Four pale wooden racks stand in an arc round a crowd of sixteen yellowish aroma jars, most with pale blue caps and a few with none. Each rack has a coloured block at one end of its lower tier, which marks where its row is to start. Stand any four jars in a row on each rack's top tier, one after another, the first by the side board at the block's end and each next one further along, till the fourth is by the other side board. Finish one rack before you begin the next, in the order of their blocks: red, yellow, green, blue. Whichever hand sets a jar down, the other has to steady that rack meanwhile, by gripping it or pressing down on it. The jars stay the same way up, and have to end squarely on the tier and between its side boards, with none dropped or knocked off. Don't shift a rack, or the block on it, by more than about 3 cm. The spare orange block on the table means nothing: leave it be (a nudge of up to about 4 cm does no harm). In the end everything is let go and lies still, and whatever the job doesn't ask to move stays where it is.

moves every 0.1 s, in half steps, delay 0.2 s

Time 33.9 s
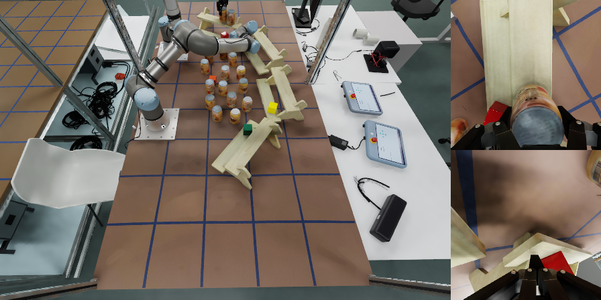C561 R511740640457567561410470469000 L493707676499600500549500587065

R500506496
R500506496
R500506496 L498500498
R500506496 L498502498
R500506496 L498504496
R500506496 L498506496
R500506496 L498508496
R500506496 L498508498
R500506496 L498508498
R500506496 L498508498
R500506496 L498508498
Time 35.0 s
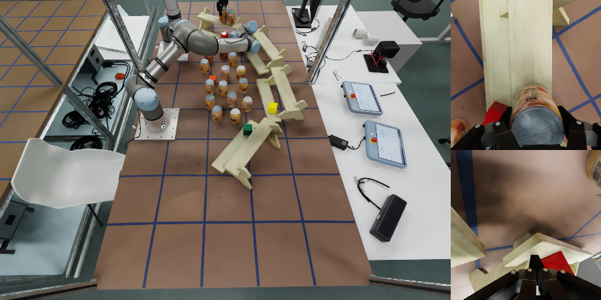C561 R511740640457567561410470469000 L493707676500600500549500587065

R500506496 L500508498
R500506496 L500508498
R500506496 L500508498
R500506496 L500508498
R500506496 L500508498
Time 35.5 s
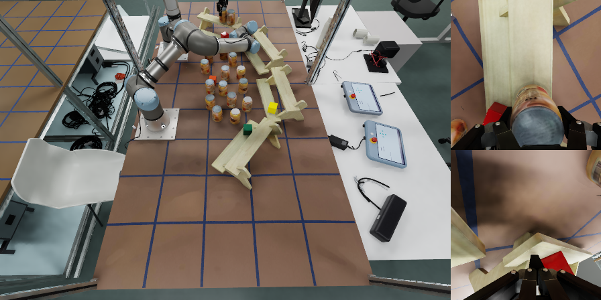C561 R511740640457567561410470469000 L493708676500600500549500587065

R500506496 L500510498
R500506496 L500500500
R500506496
R500506496 L500498500
R500506496
R500506496
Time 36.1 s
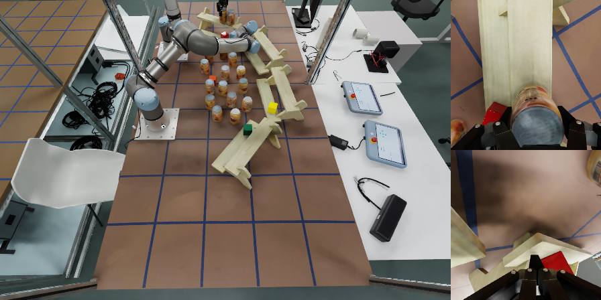C561 R511740640457567561410470469000 L493708676500600500549500587065

R500506496 L500498500500500500524
R500506496 L500498500500500500524
R500506496 L500486498500500500524
R500506496 L500472498500500500524
R500506496 L500436496500500500522
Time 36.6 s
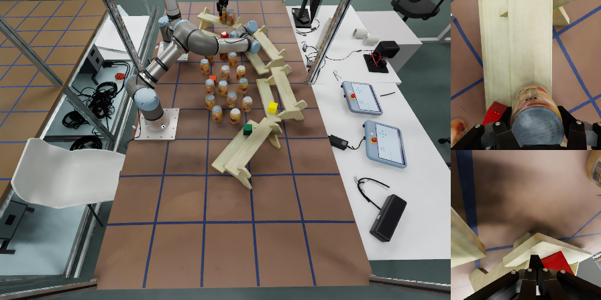C561 R511740640457567561410470469000 L493708676500600500549500587066

R500506496 L500406494500500500505
R500506496 L502380486
R500506496 L504366478
R500506496 L507370462
R500506496 L511380450
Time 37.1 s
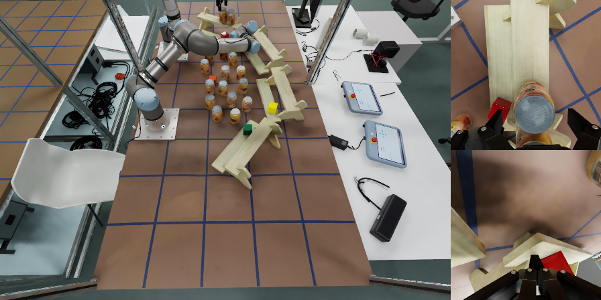C561 R511740640457567561410470469000 L493696675500600500549500587088

R500506496 L509412458
R500506496 L508442468
R500506496 L504468482
R500506496 L502484490
R500506496 L500494494
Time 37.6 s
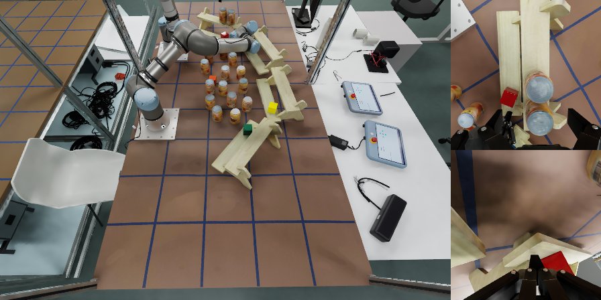C561 R511740640457567561410470469000 L495681670500600500549500587088

R500506496 L500498496
R500506496
R500506496
R500506496
R500506496
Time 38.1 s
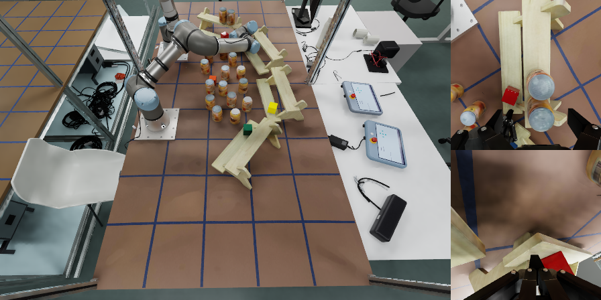C561 R511740640457567561410470469000 L495680669500600500549500587088

R500506496 L502512482
R500506496 L507544432
R500506496 L506592358
R500506496 L493642276
R500506496 L489626302
R500506496 L458656255
R500506496 L459616317
R500506496 L423644277
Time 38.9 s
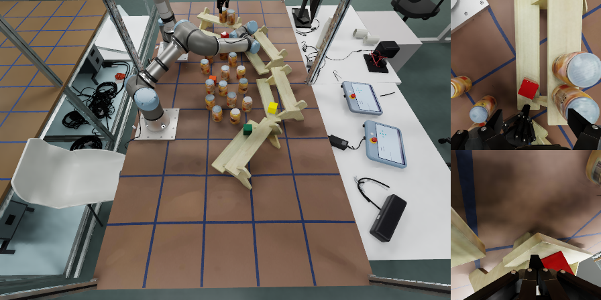C561 R511740640457567561410470469000 L494698641500600500549500587088

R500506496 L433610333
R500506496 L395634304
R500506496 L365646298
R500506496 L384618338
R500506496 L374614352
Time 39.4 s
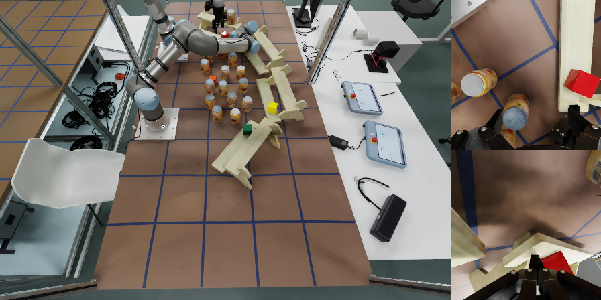C561 R511740640457567561410470469000 L484715614500600500549500587088

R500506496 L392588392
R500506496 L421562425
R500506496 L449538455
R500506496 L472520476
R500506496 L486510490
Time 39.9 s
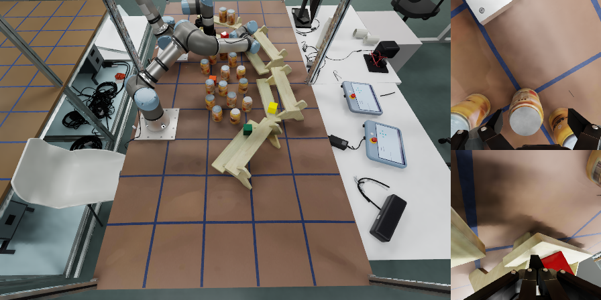C561 R511740640457567561410470469000 L468730596500600500549500587088

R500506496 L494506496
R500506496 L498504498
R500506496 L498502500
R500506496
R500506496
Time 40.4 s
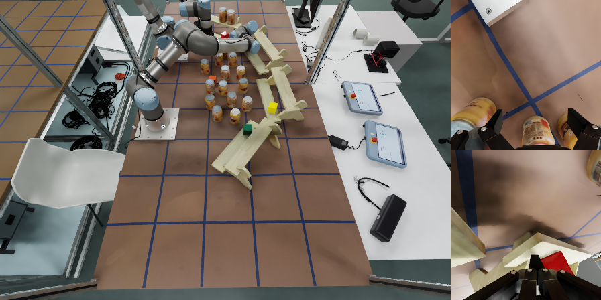C561 R511740640457567561410470469000 L466731594500600500549500587088

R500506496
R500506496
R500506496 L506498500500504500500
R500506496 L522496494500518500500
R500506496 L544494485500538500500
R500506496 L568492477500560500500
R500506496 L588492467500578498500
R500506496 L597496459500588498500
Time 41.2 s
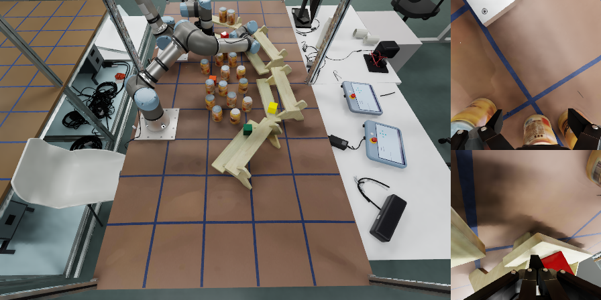C561 R511740640457567561410470469000 L470731593499600500560500580088

R500506496 L601500454500590498500
R500506496 L593504457500582500500
R500506496 L573506465500566500500
R500506496 L550504475500544500500
R500506496 L530502484500526500500
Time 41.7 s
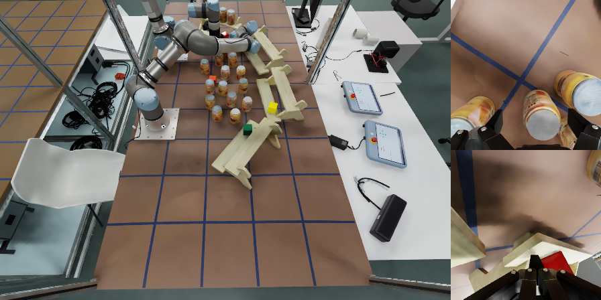C561 R511740640457567561410470469000 L482731588500600500587500550088

R500506496 L516500490500514500500
R500506496 L510500494500506500500
R500506496 L506500498
R500506496 L504500498
R500506496
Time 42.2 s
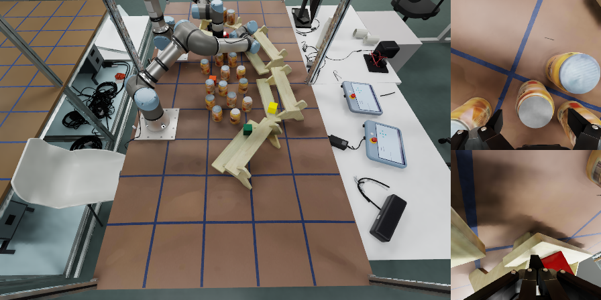C561 R511740640457567561410470469000 L486731586499600500592500540088

R500506496
R500506496
R500506496
R500506496
R500506496 L500522500
R500506496 L502562500
R500506496 L500584500
R500506496 L498576500
R500506496 L496554500
R500506496 L496532500
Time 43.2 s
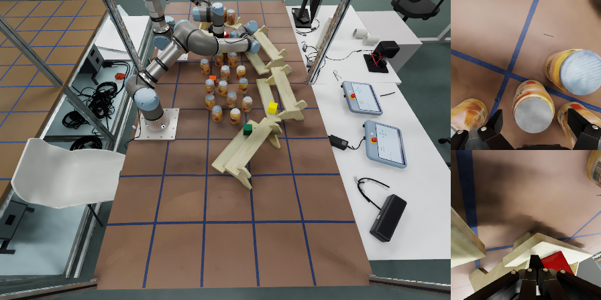C561 R511740640457567561410470469000 L487738586500600500592500540088

R500506496 L496516500
R500506496 L496510502
R500506496 L496506502
R500506496 L496504502
R500506496
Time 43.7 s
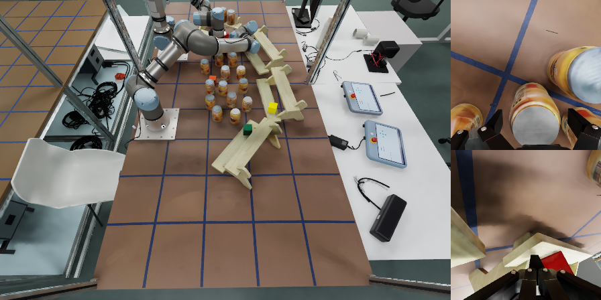C561 R511740640457567561410470469000 L487741586500600500592500540088

R500506496
R500506496
R500506496
R500506496
R500506496 L502496498500500500460
R500506496 L502496498500500500460
R500506496 L502494498500500500460
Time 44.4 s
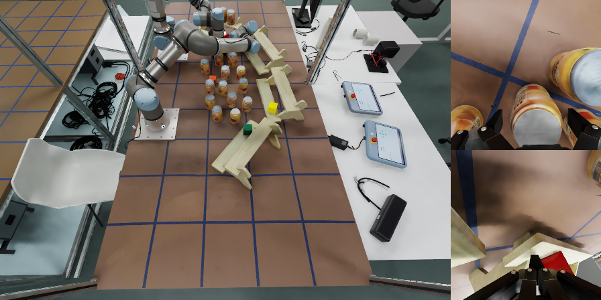C561 R511740640457567561410470469000 L486742586499600500592500540088

R500506496 L502490498
R500506496 L502480500500500498460
R500506496 L498462500500500498460
R500506496 L492424502500500498460
R500506496 L484392504500498498460
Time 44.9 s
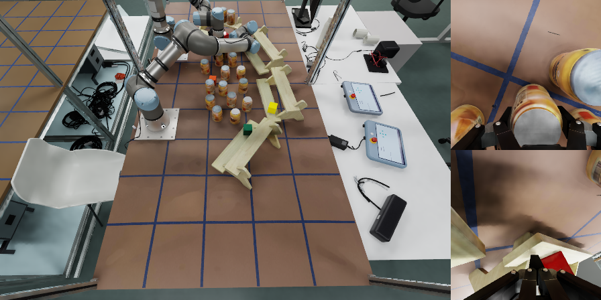C561 R511740640457567561410470469000 L486740586499600500592500540065

R500506496 L470368506500494500490
R500506496 L458354511500492500490
R500506496 L446358513500488500490
R500506496 L438366515500488500490
R500506496 L452400513500490500490
